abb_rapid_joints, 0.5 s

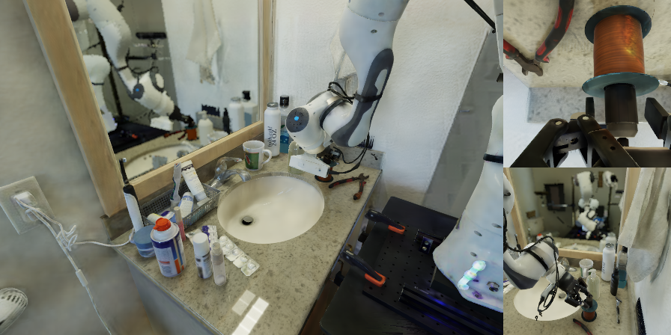R joints 18 25 -29 -136 -75 141 146, 465 -230 94, 3 -76 -64, 100 4 0, 54. Camera 115 596 524, 59 -65 -48, -75 -66 -2
MoveAbsJ [18.0,24.6,-28.7,-135.7,-75.3,140.7,146.4], vmax, fine, tool0;
g_MoveTo 53.7;

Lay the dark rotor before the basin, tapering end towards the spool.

MoveAbsJ [17.9,24.6,-28.4,-135.7,-75.3,140.7,146.4], vmax, fine, tool0;
g_MoveTo 13.6;
